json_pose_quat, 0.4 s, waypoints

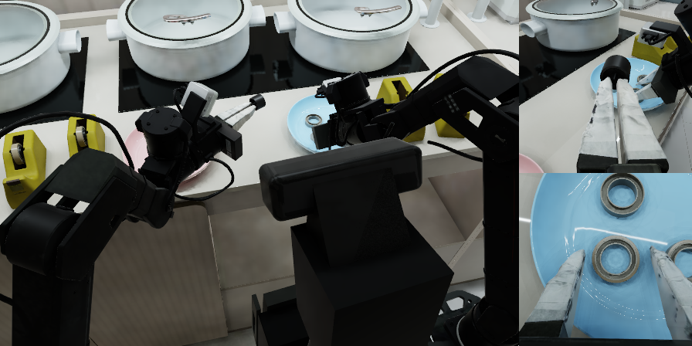R 445 -211 32, 71 6 -70, 7 -100 0, 55. L 409 -34 175, 55 -84 0, -84 -55 0, 4. Camera -124 101 658, 61 -18 -77, -28 -96 0
{"right": {"position": [0.445, -0.211, 0.032], "rotation": [0.016, -0.921, -0.034, -0.387], "gripper": 0.055}, "left": {"position": [0.409, -0.034, 0.175], "rotation": [0.336, 0.623, -0.337, 0.621], "gripper": 0.004}}

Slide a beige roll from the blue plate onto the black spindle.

{"right": {"position": [0.445, -0.212, 0.016], "rotation": [0.014, -0.924, -0.034, -0.380], "gripper": 0.056}, "left": {"position": [0.408, -0.033, 0.175], "rotation": [0.333, 0.625, -0.338, 0.620], "gripper": 0.000}}
